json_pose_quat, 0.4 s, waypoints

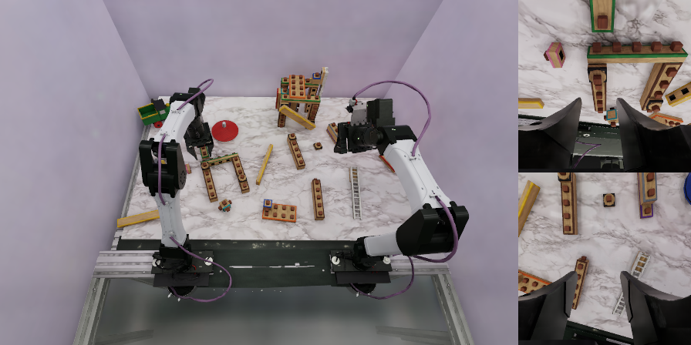R 345 -250 210, 59 21 -78, 24 -97 -9, 61. L 380 259 109, 4 1 -100, 28 -96 1, 47. Camera -161 69 939, 48 -3 -87, -1 -100 2
{"right": {"position": [0.345, -0.250, 0.210], "rotation": [0.080, -0.938, -0.100, -0.321], "gripper": 0.061}, "left": {"position": [0.380, 0.259, 0.109], "rotation": [0.000, -0.989, -0.143, -0.020], "gripper": 0.047}}

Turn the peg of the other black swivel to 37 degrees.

{"right": {"position": [0.344, -0.249, 0.210], "rotation": [0.079, -0.938, -0.099, -0.321], "gripper": 0.060}, "left": {"position": [0.377, 0.261, 0.099], "rotation": [-0.002, -0.989, -0.149, -0.002], "gripper": 0.048}}
